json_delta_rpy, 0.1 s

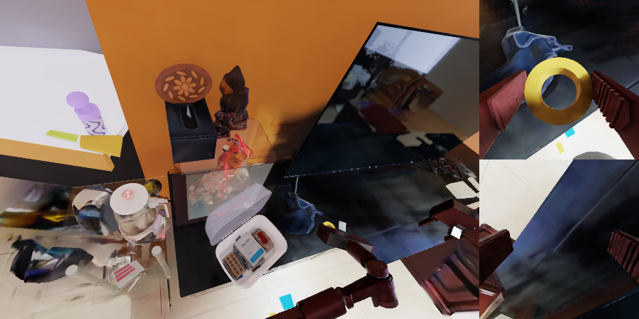R 397 -423 221, 2 -2 -100, 69 72 1, 91. L 489 -30 127, 60 -28 -75, -43 -90 0, 58. Camera 287 535 865, 60 -25 -76, -18 -97 18

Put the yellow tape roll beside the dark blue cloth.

{"right": {"grip": 1.00}, "left": {"position": {"x": 1.2, "y": -27.0, "z": -11.3}, "rotation": {"roll": 0.0, "pitch": 0.1, "yaw": -4.0}, "grip": 0.57}}
